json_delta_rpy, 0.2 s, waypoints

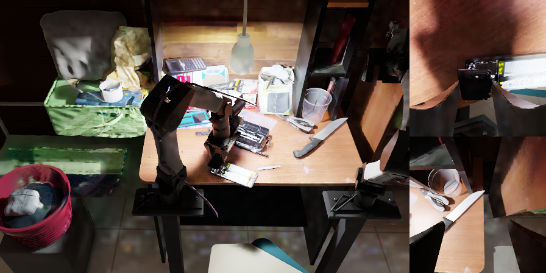R 274 -348 314, 84 3 -55, 1 -100 -3, 87. L 170 151 39, 10 -10 -99, -49 -87 4, 43. Camera -697 184 1033, 70 1 -72, 2 -100 0

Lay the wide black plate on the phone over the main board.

{"right": {"position": {"x": 0.0, "y": 0.0, "z": 0.1}}, "left": {"position": {"x": -4.5, "y": -2.2, "z": 5.0}, "rotation": {"roll": 0.0, "pitch": -1.9, "yaw": 3.5}, "grip": 0.44}}
